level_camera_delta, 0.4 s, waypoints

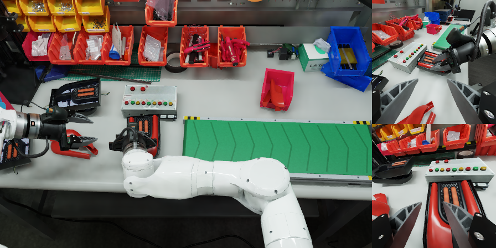R -216 908 573, -25 55 79, 97 17 18, 45. L -324 829 538, 77 59 25, 32 0 -95, 59. Camera 965, -3 83 56, 100 4 0

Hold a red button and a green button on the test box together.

R503468489500500500501 L500500500500500500501
